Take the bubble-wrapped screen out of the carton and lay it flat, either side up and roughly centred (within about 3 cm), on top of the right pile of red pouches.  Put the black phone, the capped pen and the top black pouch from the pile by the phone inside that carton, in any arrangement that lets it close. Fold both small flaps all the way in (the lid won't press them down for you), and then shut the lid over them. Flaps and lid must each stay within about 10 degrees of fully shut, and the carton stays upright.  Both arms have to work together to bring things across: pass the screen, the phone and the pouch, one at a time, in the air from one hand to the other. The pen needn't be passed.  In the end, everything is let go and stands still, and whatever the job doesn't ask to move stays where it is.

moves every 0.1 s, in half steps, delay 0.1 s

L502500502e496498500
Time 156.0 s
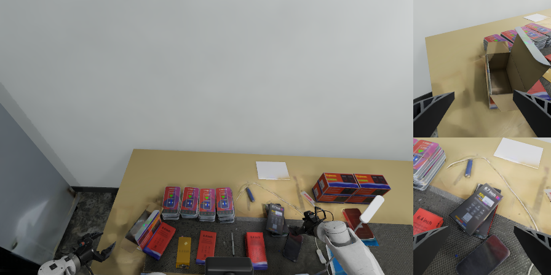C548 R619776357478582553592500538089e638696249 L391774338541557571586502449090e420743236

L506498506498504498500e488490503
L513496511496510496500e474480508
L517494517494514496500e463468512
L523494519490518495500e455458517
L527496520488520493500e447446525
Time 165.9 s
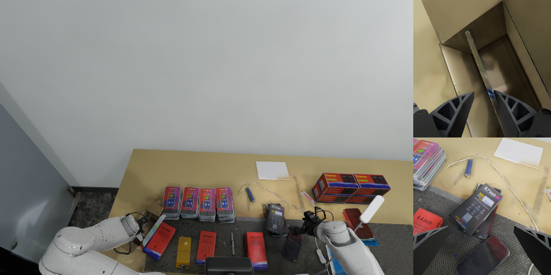C548 R619776357478582553592500538089e638696249 L416803362497593537561531427036e402675296

L500508506491464487493
L500510506491466485500
L500510504491468485500
L500508504491470487500
L500504504496484492485
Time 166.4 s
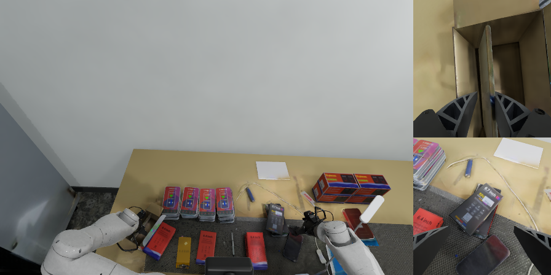C548 R619776357478582553592500538089e638696249 L416805363499596528584516448028e401680295

L500502502500496496485
L500502500500498498479
L498500500498498498486
L498488500496500494500
L500476500496500492500
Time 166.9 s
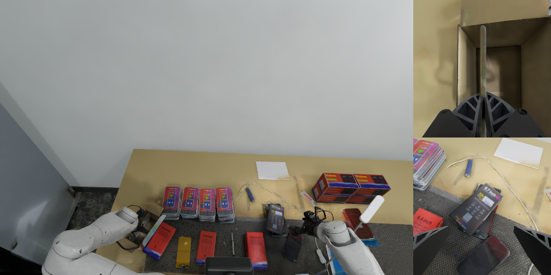C548 R619776357478582553592500538089e638696249 L416805362502596526587511452005e401680295

L498464506498500494500
L500458506500500494496
L500436506500500494496
L504418504498500494496
L507398510500500494496
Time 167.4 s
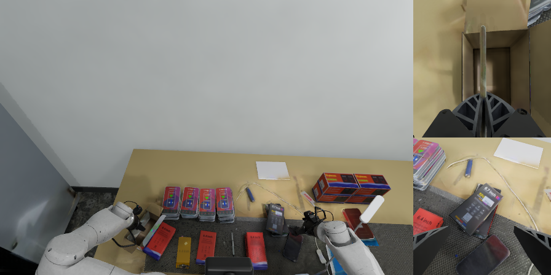C548 R619776357478582553592500538089e638696249 L416797361508597522588504452005e400677291

L506392508500500492496
L504388504497500486496
L504390498493500482496
L500390494489498477496
L499390490486498471496
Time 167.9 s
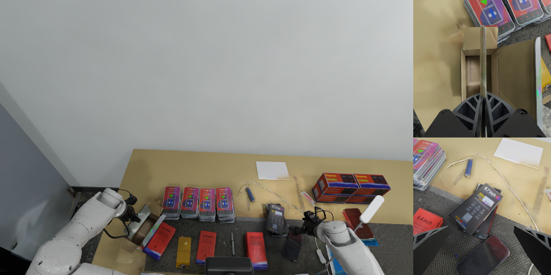C548 R619776357478582553592500538089e638696249 L420769359523596514587487452005e404662283

L492434498493498484496
L490480505
hold
hold
L500500502502498498496e498502500
L501502510506494494496e492512492
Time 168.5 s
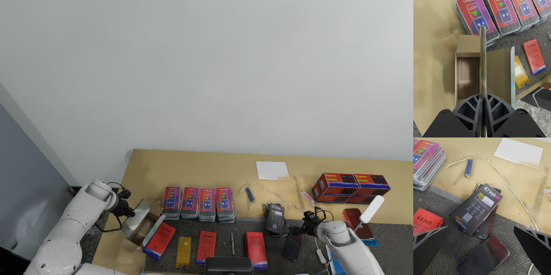C548 R619776357478582553592500538089e638696249 L419758358532594510585476453005e407658282

L503506524515490487496e479526481
L508510538523482481496e470542470
L515512547526476472496e464556464
L526512561532472466496e462572464
L534512572534466462496e462588466
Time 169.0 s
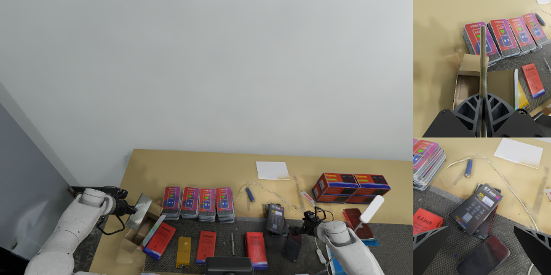C548 R619776357478582553592500538089e638696249 L421761367543584532587470462005e400668277

L549510581534464458496e466604474
L564506592531462452496e473616488
L582504599525460448496e482624505
L604504600517460445496e495628522
L632500598511466443496e509628544
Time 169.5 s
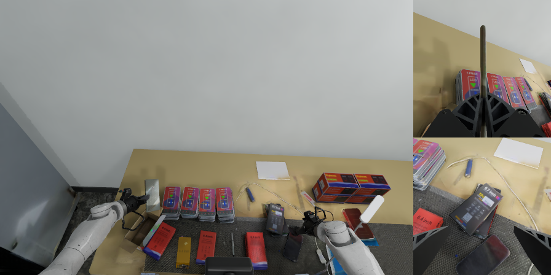C548 R619776357478582553592500538089e638696249 L434764390551552569581443483005e394695274

L656494593501472446496e524620565
L683492581491478448496e537606582
L710486564485488453496e552588597
L729480538480498459496e562570606
L737476512474506467496e571548610
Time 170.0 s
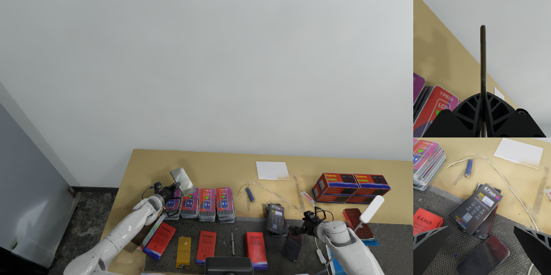C548 R619776357478582553592500538089e638696249 L470767409550536579554416504005e400720289

L737472484470512476496e577528608
L726472460471516486496e580512601
L705474440474520494496e578498592
L676478425476522499496e573488578
L642482423480520503496e564482564
